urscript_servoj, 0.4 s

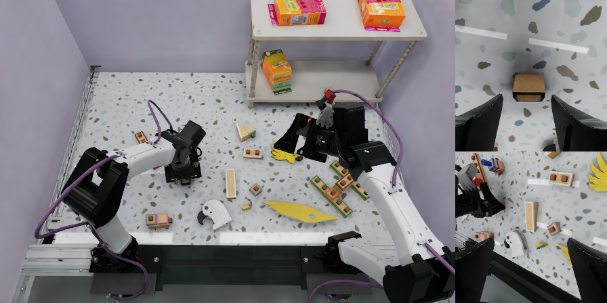R joints 15 61 58 -39 -23 29, 258 -158 227, 58 54 -61, 12 -80 -59, 87. L joints -33 97 57 -40 -10 -42, 251 152 27, 24 5 -97, 18 -98 -1, 59. Camera -170 15 961, 49 0 -87, 0 -100 1
servoj([0.2534, 1.0576, 1.0129, -0.6807, -0.4027, 0.5087]) # right
rq_move(0) # right
servoj([-0.5723, 1.6885, 0.9875, -0.6920, -0.1804, -0.7322]) # left
rq_move(81) # left

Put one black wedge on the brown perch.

servoj([-0.5619, 1.7086, 0.9741, -0.6305, -0.1716, -0.7140]) # left
rq_move(79) # left
